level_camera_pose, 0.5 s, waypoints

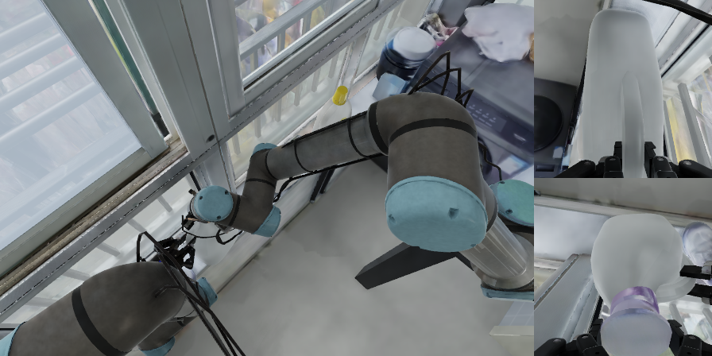R -205 895 322, -31 91 29, -61 4 -79, 67. L -245 976 248, 36 57 74, -90 0 44, 25. Camera 1220, 0 90 43, 100 0 0
R449724331469591529439504421067 L439744312536557574410500544025

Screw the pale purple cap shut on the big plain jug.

R449723331498589546402506484027 L439744312536557574410500544000
